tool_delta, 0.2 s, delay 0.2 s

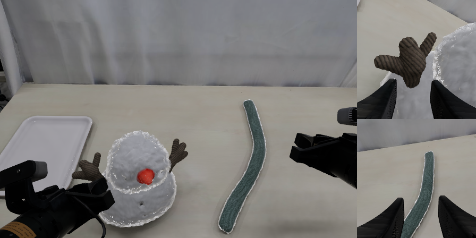R 263 327 320, -14 42 90, 98 16 8, 33. L -141 380 241, 26 48 84, 89 -45 -3, 34. Camera 498, 2 66 75, 100 -3 0

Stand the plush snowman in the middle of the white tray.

R500507499497499504501 L502506522499500496501
